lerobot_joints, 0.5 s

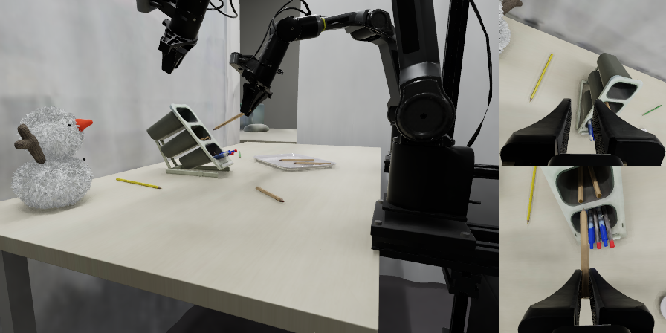R joints 36 113 -96 -3 52 41, 392 4 182, 38 24 -90, 0 -97 -26, 8. L joints -7 105 -94 -17 45 -16, 490 187 281, 62 -29 -73, 13 -88 46, 24. Camera 43 771 181, 40 -90 -18, -91 -40 0
{"right_j1.pos": 36.5, "right_j2.pos": 112.8, "right_j3.pos": -96.4, "right_j4.pos": -3.5, "right_j5.pos": 52.4, "right_j6.pos": 41.0, "right_grip.pos": 8, "left_j1.pos": -7.2, "left_j2.pos": 105.5, "left_j3.pos": -94.2, "left_j4.pos": -17.3, "left_j5.pos": 44.5, "left_j6.pos": -15.5, "left_grip.pos": 24}

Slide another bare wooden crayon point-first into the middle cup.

{"right_j1.pos": 32.3, "right_j2.pos": 113.2, "right_j3.pos": -99.2, "right_j4.pos": 1.6, "right_j5.pos": 53.8, "right_j6.pos": 35.5, "right_grip.pos": 0, "left_j1.pos": -7.2, "left_j2.pos": 105.5, "left_j3.pos": -94.2, "left_j4.pos": -17.3, "left_j5.pos": 44.5, "left_j6.pos": -15.5, "left_grip.pos": 24}
